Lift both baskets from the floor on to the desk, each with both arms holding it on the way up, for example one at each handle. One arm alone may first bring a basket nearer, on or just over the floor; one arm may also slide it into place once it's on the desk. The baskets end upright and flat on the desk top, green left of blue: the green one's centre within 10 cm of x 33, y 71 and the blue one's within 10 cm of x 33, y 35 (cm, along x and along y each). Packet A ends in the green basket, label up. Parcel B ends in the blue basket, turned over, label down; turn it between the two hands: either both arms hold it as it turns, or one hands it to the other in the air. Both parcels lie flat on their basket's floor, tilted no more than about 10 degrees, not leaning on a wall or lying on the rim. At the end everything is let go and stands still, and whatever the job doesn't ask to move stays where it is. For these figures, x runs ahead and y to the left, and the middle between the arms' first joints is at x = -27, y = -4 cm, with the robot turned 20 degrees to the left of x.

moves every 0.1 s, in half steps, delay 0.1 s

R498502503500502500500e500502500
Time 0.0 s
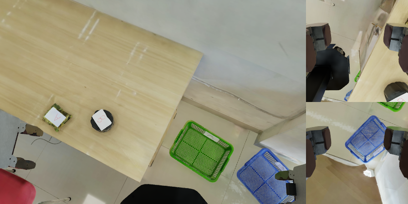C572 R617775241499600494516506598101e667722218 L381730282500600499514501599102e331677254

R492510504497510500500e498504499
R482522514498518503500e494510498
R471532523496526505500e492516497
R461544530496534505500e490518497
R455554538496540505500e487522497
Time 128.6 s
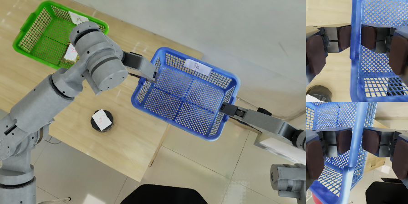C572 R554720313454574549574562474016e618718252 L485718346520596521591490459016e405646276

R473498512 L476502517500502503500
R474498513502500501500 L476502517
R474496513 L476504517
R477498513 L478504515
R476500511 L476504514
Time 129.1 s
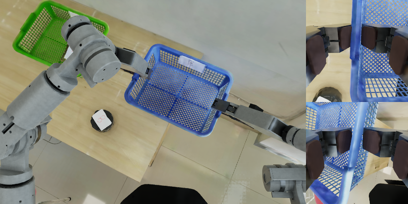C572 R548720316454574550573563474016e613718253 L479718350519596521590491458016e403647276

R474500513e497498500 L476502514
R474500513502500501500e503498500 L475502516
R476500514 L476504517
R476500514 L476504517502500501500
R477500513 L475504516
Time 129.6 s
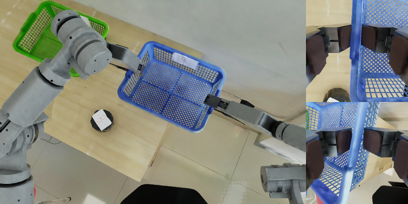C572 R541719320453573550572564474016e611717253 L472719354519596522591492459016e401648277

R474500513 L475504516
R476500511502500501500e500498500 L479504514
R476500511e511498499 L479506514
R482504514 L478506515502502501500
R477504513 L475508516
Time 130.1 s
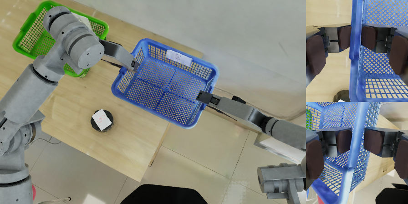C572 R536719323453572551572565474016e609717254 L467720358519596522590492458016e399649277

R476504514 L475508516
R476506514502500501500 L478508515
R476506514 L478508515
R477506513 L476508514
R481504508e504498501 L480506512
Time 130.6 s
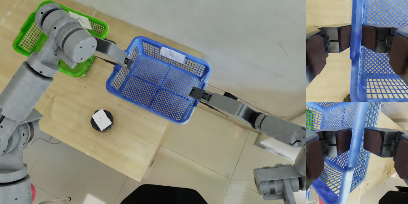C572 R530721327453572551571565474016e606717254 L461722362518596522590493458016e397650277

R484506508e508500499 L484508510
R487508510 L484510510
R484508510 L484510510
R485508509502500501500 L485510509502500501500
R487506507 L485510509
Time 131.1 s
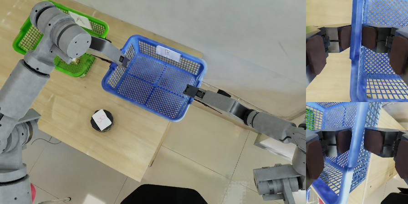C572 R525722330453571552571566475016e605717254 L457725365518596523590493458016e395651278

R488506506 L488508508
R489506504 L489506507
R491506505 L489506507
R491504505e509498502 L491506505
R495504503e510498500 L493506505
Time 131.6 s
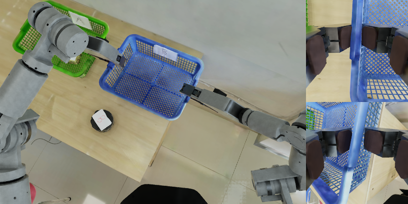C572 R522724331452571552571566474016e604718253 L454726366518596523590493458016e394652278

R496506502 L495508503
R496508502 L496508502
R495506503 L495506503
R498506503 L495506503
R498504503 L496506502
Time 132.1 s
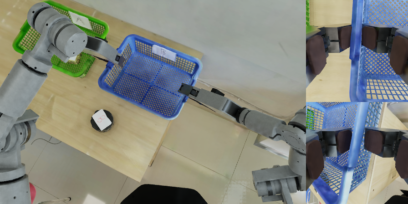C572 R522725332452571552571566475016e605719253 L454728367518596523590493458016e393653278

R496504502 L496504502
R497504500 L496504502
R497504500 L496504502
R496504502 L497506500
R497504500 L497506500
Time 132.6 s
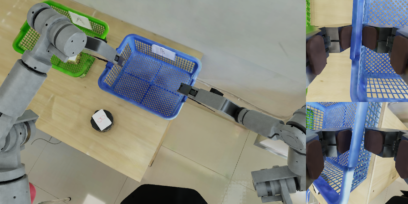C572 R521725332452571552571566475016e605719253 L453728368518596523590493458016e393654279

R499504502 L496504502
R500504500 L499504502e505510504
R500504500e511500499 L500504500
R500504500e511500499 L501506498
R502504501
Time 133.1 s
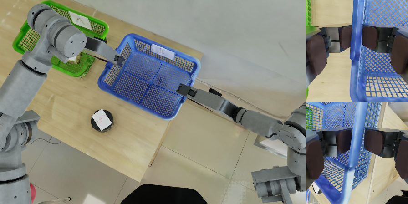C572 R521727332452571552571566475016e605720252 L452729368518595524590493458016e393656279

R500502500500500500529 L500502500500500500524
R501502498500500500529 L500502500500500500524
R501500498500500500536 L500500500500500500529
R500498500500500500525 L500498500500500500521
R500498500500500500509 L500498500500500500507
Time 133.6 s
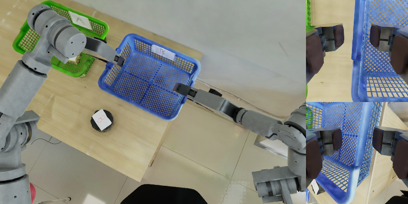C572 R521727332452571552571566475070e606720252 L452730368518596523590493458060e392656279

hold
hold
hold
hold
hold
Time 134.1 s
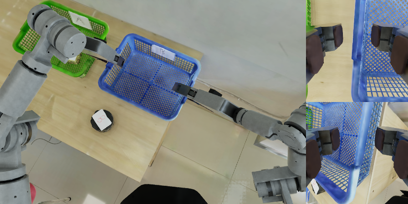C572 R521727332452571552571566475071e606720252 L452730368518596523590493458059e392656279

hold
hold
hold
hold
hold
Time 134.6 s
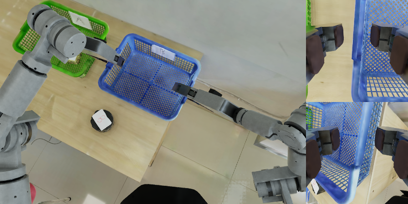C572 R521727332452571552571566475071e606720252 L452730368518596523591493458062e392656279

hold
hold
hold
hold
hold
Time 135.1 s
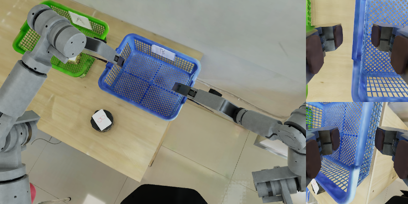C572 R521727332452571552571566475071e606720252 L452730368518596523591493458062e392656279

hold
hold
hold
hold
hold
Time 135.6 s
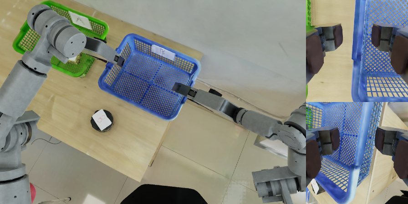C572 R521727332452571552571566475071e606720252 L452730368518596523591493458059e392656279

hold
hold
hold
hold
hold
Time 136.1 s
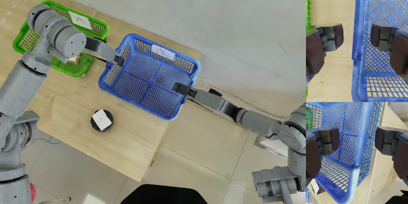C572 R521727332452571552571566475071e606720252 L452730368518596523591493458059e392656279

R504494498500500503509 L497490495500500500517
R507490498500500503509 L494480488500500500514
R508488496 L493474487
R508486496502498501500 L493474487
R507486498 L494474488
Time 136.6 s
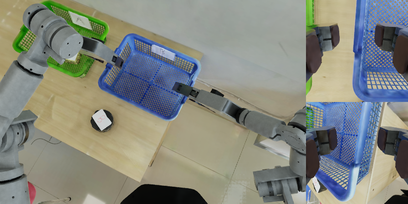C572 R522725331451570552570567476080e607720252 L450726366517596523591494458073e390654278

R510488497503498502500 L494476488
R508486496 L494476488
R507492498 L495482493
R504492498502500501510 L496482492500500500515
R507488498502500501510 L494478488500500500515
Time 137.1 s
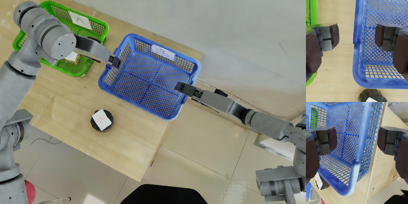C572 R524722331449568552569568478086e609720252 L449721363517596523591494458084e389651277

R508486496502498501500 L493474487
R508486496 L493474487
R510488497502500504500 L493476489
R508488496 L493476489
R508490496 L494476488
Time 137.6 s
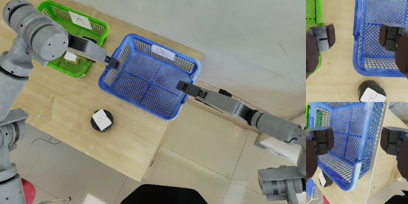C572 R526718330448567553568570479091e610719252 L447714359517596523591494458087e387648276

R504490498502498501500 L495482491
R504490498502498501509 L496484492500500500516
R507492498502500501509 L496484492500500500514
R504492498 L496484492500500500505
R504492498 L496486492
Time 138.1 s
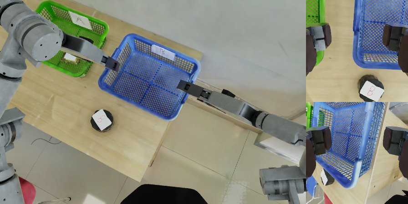C572 R527717329447566553568571481100e611719252 L446710357517596523591494458102e386646275

R504494498 L497488495
R504494498502498501500 L497488495
R504494498 L497488495
R506496499 L498490496
R503496500 L498492496
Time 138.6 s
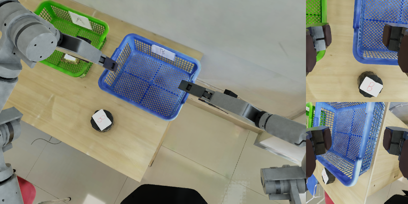C572 R528715328446565553567571481100e612719252 L445707355517596523591494458102e386644274

R503496500 L498492496
R501496498 L498492496
R501496498 L500494497
R503496500502500501500e494506498 L500494497
Re494508498 L500494497
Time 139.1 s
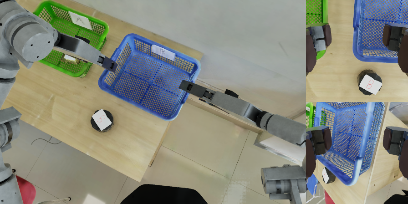C572 R529714328446564554567572482100e612719252 L445705354517596523591494458102e385643274

R498496499 L498496499
R500498500 L498496499
R501498498 L498494496
L500494497
R503498500 L498496499
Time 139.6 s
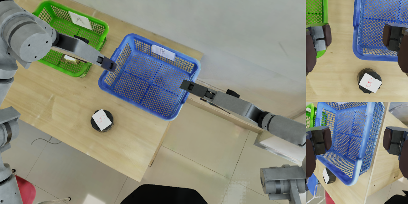C572 R529714328446564554567572482100e612719252 L444704354517596523591494458102e385643274

R503496500 L498496499
R500498500500500503500 L498496499
R500498500 L500496497
R501498498 L500496497
L500496497
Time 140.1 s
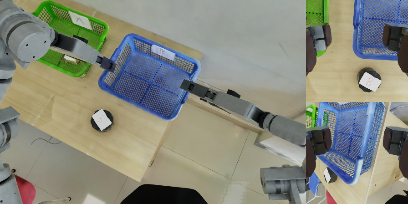C572 R529713328445564554566573482100e612719252 L444703353517596523591494458102e385642273

hold
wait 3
L501504493500502500500e497502500
L506514474496506502500e486510502
L511528447495512503500e476518504
L511538425493516505500e461530505
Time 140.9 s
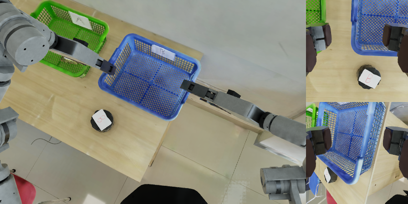C572 R529713328445564554566573482100e612719252 L446705347517596521589494454102e382644273

L504544408493518505500e452536506
L495546399493520505500e448542505
L484546398495520506500e448544502
L476544405498518509500e450542499
L469540414501516508500e454538497
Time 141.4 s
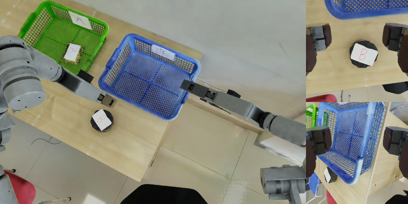C572 R529713328445564554566573482100e612719252 L443717321514598513580497440102e370653274

L469532430502514507500e458534495
L473524448502510507500e470526496
L482514471502506504500e482516496
L493506489e491508498
hold
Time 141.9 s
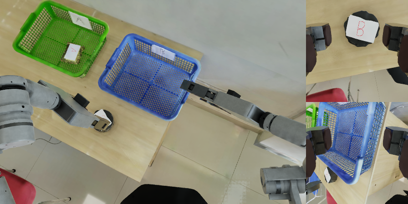C572 R529713328445564554566573482100e612719252 L438722310510599514575501434102e363660273

hold
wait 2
L501512498
L505524497
L505528497
L505528497
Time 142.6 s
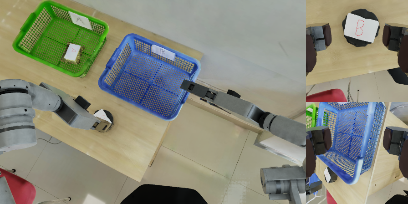C572 R529713328445564554566573482100e612719252 L439726309510599514575501434102e362662274

L505530497
L505530497
L504526495
L504524495
L504522498
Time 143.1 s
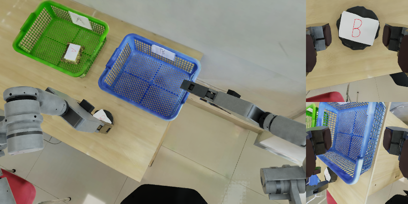C572 R529713328445564554566573482100e612719252 L440733308511599514575501434102e361666274

L502520501
L502518501
L503516500
L503514500
L502514501
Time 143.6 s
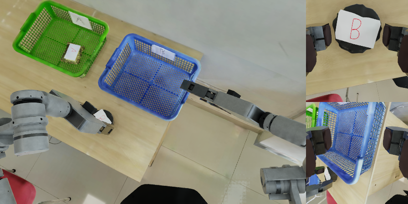C572 R529713328445564554566573482100e612719252 L441738308510599514575501434102e361669274

L502512501e500520503
L502510501e502520504
L503512500
L502510501
L500508500
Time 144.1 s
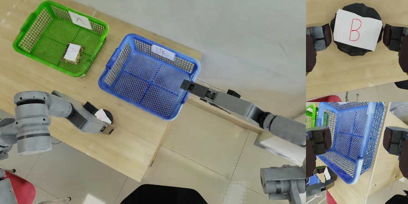C572 R529713328445564554566573482100e612719252 L441740309511598514575501434102e361672275

L500508500
L501506498
L501506498
L502506501
L502506501
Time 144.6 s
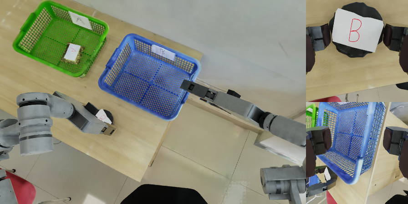C572 R529713328445564554566573482100e612719252 L441741309510599514575501434102e361673275

L500504500
L500504500e503516502
L500504500e503518502
L504508498
L503506500
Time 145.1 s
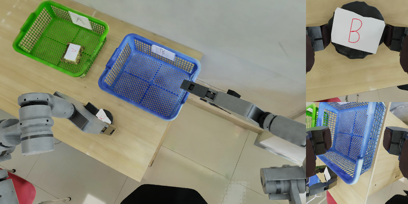C572 R529713328445564554566573482100e612719252 L441743309510599514575501434102e362675275

L500504500
hold
L500504500498500499486
L502504501498500499486
L500504500500500500483
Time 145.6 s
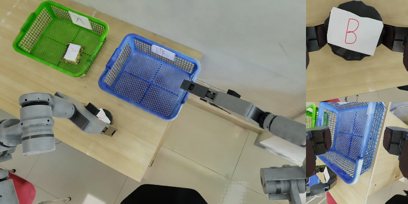C572 R529713328445564554566573482100e612719252 L441744309511599513575501434086e362675275

L500502500500500500481
L500500500500500500489
L500500500500500500489
L500500500500500500489
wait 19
L496470499e501478498
L488406493e507430495
L486358486e510396487
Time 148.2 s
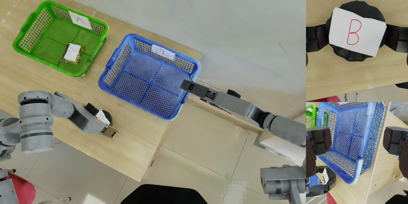C572 R529713328445564554566573482100e612719252 L439736308510599512576500435085e362671275

L491378485e510412487
L497442495e505460494
L500486500
hold
hold
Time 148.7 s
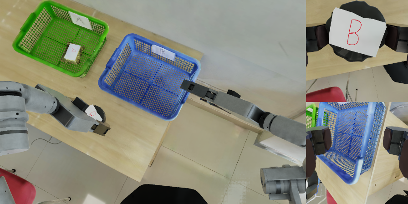C572 R529713328445564554566573482100e612719252 L438720306511598513576500434085e363661274

hold
L519506489495498493490e500510503
L570520463477490477490e501534508
L634526430455478457490e503568515
L684508406430466440490e505602517
L708464405409456428490e503628512
L703404434390446426490e502646501
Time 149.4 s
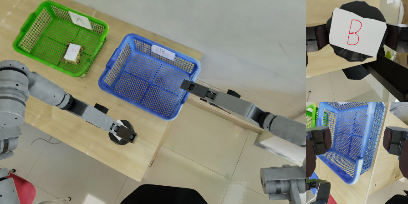C572 R529713328445564554566573482100e612719252 L477720288554581476575441470085e364680275

L669354496375440429490e503654487
L616332576365440432490e502656471
L549348651364444436490e499650456
L486394701372452442490e498632448
L445448711390462451490e498608448
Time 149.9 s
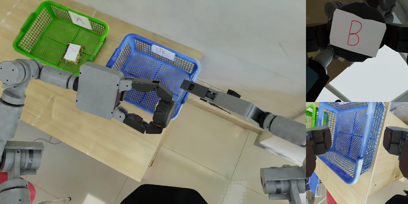C572 R529713328445564554566573482100e612719252 L500679319596483479511454588085e364716268

L432492679416472464490e499580456
L449510610451482479490e498548470
L478508541482494491490e498520486
L497502508
hold
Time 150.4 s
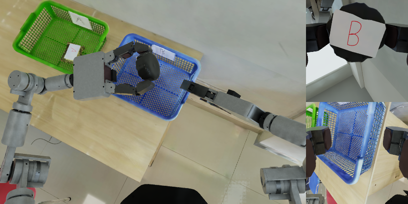C572 R529713328445564554566573482100e612719252 L492680339594466498496484599085e364728262

hold
hold
R492482507506500502500e503498500
R470438522521504506500e507496501
R439388526536506513500e510494500
R411356506546504519500e513494500
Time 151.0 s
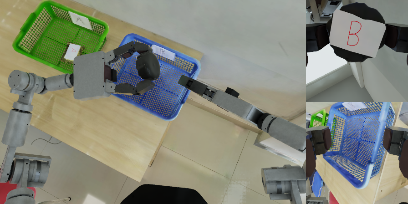C572 R523700331443552564561578491101e613719252 L492680339594466498496484599085e364728262

R397352475545496520500e514494498
R405378450538490517500e513494500
R437424458523492513500e508496499
R475474480509496505500e504500498
R497498498
